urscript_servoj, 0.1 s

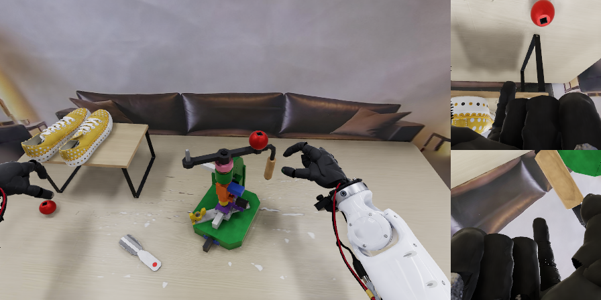R joints -87 -62 80 -86 -22 -21 -3, 528 -173 215, 24 96 -17, -97 24 0, 41, tips -50 -118 198, -29 -167 200, -42 -128 96, -29 -131 86, -8 -124 83. L joints 32 -4 2 -94 -2 18 14, 481 489 163, 31 -40 -86, 80 60 1, 63, tips -38 110 205, -24 186 194, -28 134 93, -16 135 89, 2 128 78. Camera 83 -17 686, 72 1 -69, 1 -100 -1
servoj([-1.5110, -1.0817, 1.3965, -1.5058, -0.3923, -0.3596, -0.0607]) # right
rq_move(143) # right
set_thumb([-0.050, -0.118, 0.198]) # right
set_index([-0.029, -0.167, 0.200]) # right
set_middle([-0.042, -0.128, 0.096]) # right
set_ring([-0.029, -0.131, 0.086]) # right
set_little([-0.008, -0.124, 0.083]) # right
servoj([0.5512, -0.0662, 0.0265, -1.6386, -0.0414, 0.3185, 0.2400]) # left
rq_move(89) # left
set_thumb([-0.038, 0.110, 0.205]) # left
set_index([-0.024, 0.186, 0.194]) # left
set_middle([-0.028, 0.134, 0.093]) # left
set_ring([-0.016, 0.135, 0.089]) # left
set_little([0.002, 0.128, 0.078]) # left

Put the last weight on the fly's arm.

rq_move(136) # right
set_thumb([-0.050, -0.119, 0.198]) # right
set_index([-0.028, -0.166, 0.200]) # right
servoj([0.5830, -0.1346, 0.0487, -1.5083, -0.0799, 0.2879, 0.2889]) # left
rq_move(81) # left
set_thumb([-0.038, 0.111, 0.205]) # left
